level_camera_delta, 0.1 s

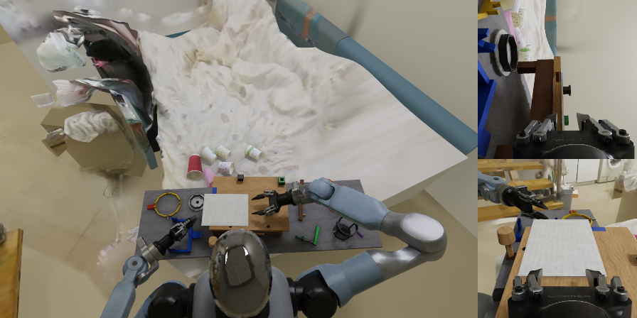R 44 1068 471, -86 50 1, 2 0 100, 64. L -211 1097 430, 72 0 69, 0 -100 0, 30. Camera 1296, -1 83 56, 100 2 0

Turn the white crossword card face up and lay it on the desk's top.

R499498499500500500501 L500500500500500500499
